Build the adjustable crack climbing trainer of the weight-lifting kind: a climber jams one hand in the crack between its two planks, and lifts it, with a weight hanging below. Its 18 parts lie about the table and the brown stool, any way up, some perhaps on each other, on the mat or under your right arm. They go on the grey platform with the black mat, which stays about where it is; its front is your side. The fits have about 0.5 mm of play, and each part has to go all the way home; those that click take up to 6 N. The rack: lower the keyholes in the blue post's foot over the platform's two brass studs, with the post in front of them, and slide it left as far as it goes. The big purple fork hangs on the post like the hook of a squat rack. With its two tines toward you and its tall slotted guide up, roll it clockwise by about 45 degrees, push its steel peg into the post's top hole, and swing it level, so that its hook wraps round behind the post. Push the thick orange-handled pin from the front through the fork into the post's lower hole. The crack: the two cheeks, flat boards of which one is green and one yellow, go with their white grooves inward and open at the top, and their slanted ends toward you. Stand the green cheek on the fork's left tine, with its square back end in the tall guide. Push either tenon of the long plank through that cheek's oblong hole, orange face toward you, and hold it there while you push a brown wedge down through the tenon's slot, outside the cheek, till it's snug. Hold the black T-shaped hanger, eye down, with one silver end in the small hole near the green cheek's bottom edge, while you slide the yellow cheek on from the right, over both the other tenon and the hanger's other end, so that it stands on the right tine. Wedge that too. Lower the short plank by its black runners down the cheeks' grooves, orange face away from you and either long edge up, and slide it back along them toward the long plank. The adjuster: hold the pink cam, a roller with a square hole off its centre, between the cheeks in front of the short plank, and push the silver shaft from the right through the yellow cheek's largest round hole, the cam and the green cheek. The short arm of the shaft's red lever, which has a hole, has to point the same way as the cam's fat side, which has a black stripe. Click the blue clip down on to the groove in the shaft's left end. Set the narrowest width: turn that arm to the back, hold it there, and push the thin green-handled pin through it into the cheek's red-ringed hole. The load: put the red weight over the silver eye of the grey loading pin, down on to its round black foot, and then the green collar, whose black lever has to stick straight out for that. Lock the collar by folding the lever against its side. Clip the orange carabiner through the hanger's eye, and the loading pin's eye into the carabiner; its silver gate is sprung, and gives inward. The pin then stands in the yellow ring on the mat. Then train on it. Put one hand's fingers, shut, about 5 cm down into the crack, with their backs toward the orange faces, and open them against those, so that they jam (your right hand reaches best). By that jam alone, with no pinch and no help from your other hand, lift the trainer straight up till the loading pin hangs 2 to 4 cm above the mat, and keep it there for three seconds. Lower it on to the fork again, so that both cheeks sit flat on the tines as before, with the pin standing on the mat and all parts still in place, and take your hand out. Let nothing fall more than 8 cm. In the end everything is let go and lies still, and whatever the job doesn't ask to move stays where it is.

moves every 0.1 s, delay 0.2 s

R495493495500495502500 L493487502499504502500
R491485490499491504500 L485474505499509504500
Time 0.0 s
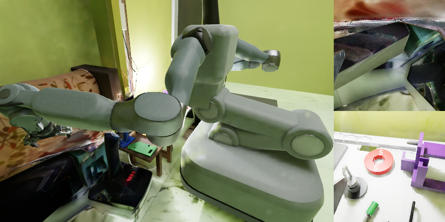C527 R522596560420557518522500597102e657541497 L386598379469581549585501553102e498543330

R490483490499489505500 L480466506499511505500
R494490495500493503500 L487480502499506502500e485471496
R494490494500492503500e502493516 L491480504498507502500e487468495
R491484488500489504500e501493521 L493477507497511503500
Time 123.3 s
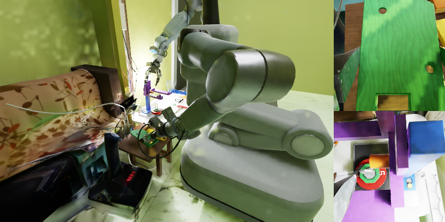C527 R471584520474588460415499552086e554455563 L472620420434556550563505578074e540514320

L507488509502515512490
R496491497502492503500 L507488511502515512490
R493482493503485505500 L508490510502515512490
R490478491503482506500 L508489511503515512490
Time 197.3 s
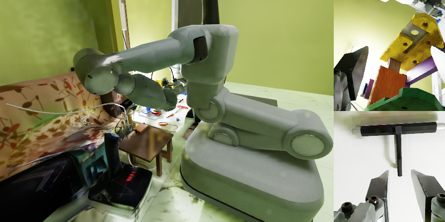C527 R520627568501600501450501413023e584490583 L502571492503505600544590494055e456519353

R504511500 L498483492501507517486
R501505500499500500478 L498485498500507518500e526491476
R500502500499500500478 L497485503501507518500e519495483
R500496500500500500487e495492498 L498485507501507518500
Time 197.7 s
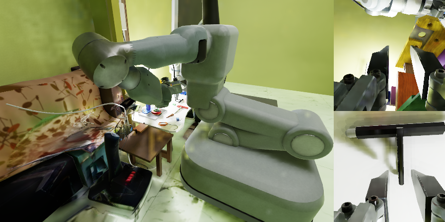C527 R521632568501600501450501413018e578490583 L502565487512507599519598491021e466511341

R501492500e497489498 L497487508501507518500
R500483499 L498487509501508518500
R501476498 L498489510501508518500
R497474491495506498497 L498490512501508519500
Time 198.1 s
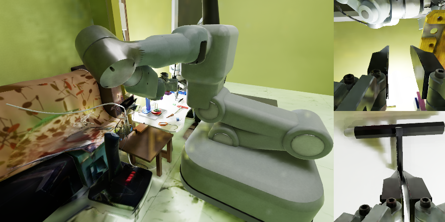C527 R520630568501600501450501413004e578487583 L502561490520511597493599490021e470510338

R495475484489512496497 L498492512501507519500
R492475486489514495497e488480494 L498491513501507518500
R491475488489514495497e486479493 L498492514501508518500
R493476488489514495497 L497492514501508519500
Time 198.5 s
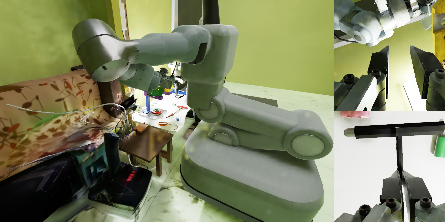C527 R520620562505599489440494420004e580483581 L501557494527516595467594494021e466507341

R493476488489514495497 L497493514500507519500e488496512
R493476488489514495497 L498493513500508519500e489496512
R493476488489514495497 L498493513501508518500
R494477488489514495497 L496494512501507518500
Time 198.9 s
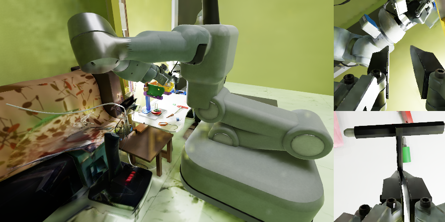C527 R517610555508595470424487436004e576476579 L501555500532524592443582499021e461504347

R494476487489514495497 L497494511500507518500
R494476486489514495497 L497495509500508519500
R494477487490513495497e510506503 L497495508501508519500
R495477486489513494497e517513506 L496496507501507518500
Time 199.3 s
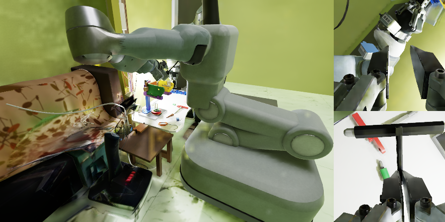C527 R514599549507588453412483456004e574472577 L500553504535532588424565507021e456501353

R492476484488514495497 L497497506501507518500
R492476485488514496497 L497498505500507518500
R494477486488515495497e522514505 L498498504500507518500e495494509
R495477485488515495497e528521506 L497499504501508519500e495496509
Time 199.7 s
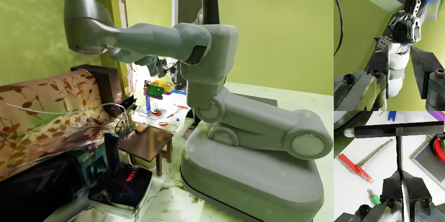C527 R511589542503578437404485478004e578474578 L500552507535541584411543516021e453496358

R492475483488514496497 L498500504501508518500
R492475482488513496497 L498502504500507518500
R494476483488514495497e524514501 L498502504500507518500
R499487490493508497497e519514502 L499501502500504510500
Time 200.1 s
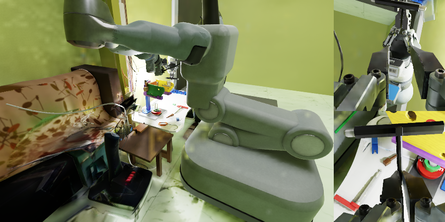C527 R508579535493566425400491501004e586478579 L499552508532549581405518527021e451493362

R497486490493506498497 L500500501500501503500
R495483488492508497497
R497485489493509497497
R500492492496505499497
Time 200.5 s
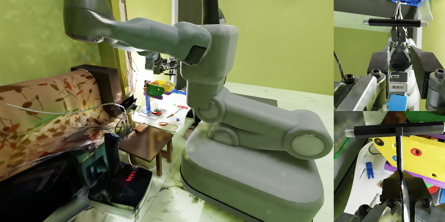C527 R506573531486557419401497516005e592482580 L498553509530553579405507531021e450490365

R499492493496504499497
R498491493495504499497
R498492494496504499497
R499494495497503499497
